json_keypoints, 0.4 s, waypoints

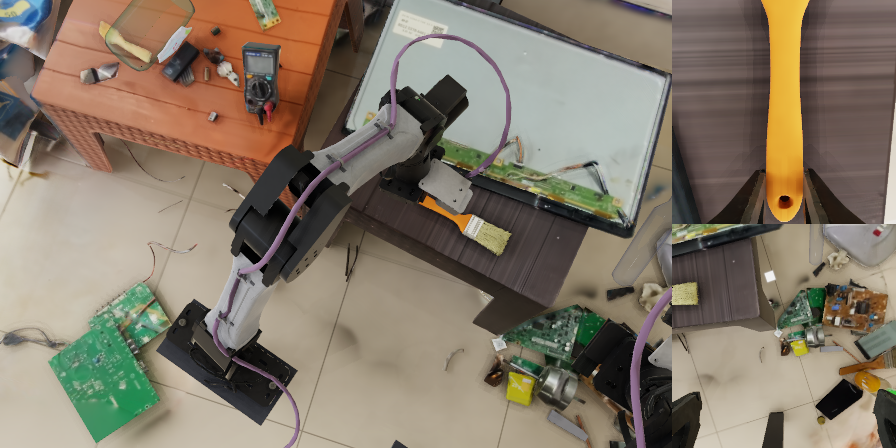R 271 -244 276, 45 0 -89, -1 -100 -1, 90. L 386 93 27, -3 -24 -97, -100 -7 5, 19. Camera 53 29 1021, 21 14 -97, 56 -83 0
{"right": {"points": [217.3, -244.4, 383.2, 271.7, -189.3, 276.3, 270.5, -298.9, 275.4]}, "left": {"points": [389.5, 121.9, 143.0, 366.9, 91.8, 27.4, 405.3, 94.7, 25.6]}}

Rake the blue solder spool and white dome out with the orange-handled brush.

{"left": {"points": [302.7, 91.0, 155.6, 273.6, 82.1, 38.2, 308.2, 83.3, 34.7]}}
